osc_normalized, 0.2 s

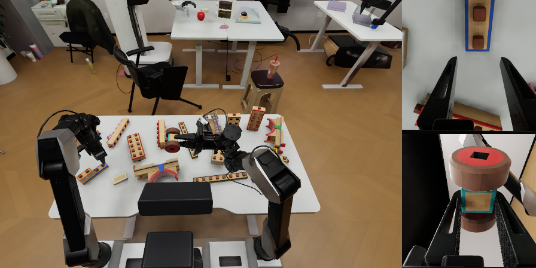R 293 6 299, -3 99 16, 1 16 -99, 31. L 368 389 65, -10 9 -99, 69 72 -1, 43. Camera -86 -54 804, 62 -4 -78, -4 -100 1

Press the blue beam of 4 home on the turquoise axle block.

[0.002, 0.001, 0.001, 0.000, 0.000, 0.000, 1.00, -0.008, 0.008, -0.079, 0.002, 0.002, 0.004, 0.11]
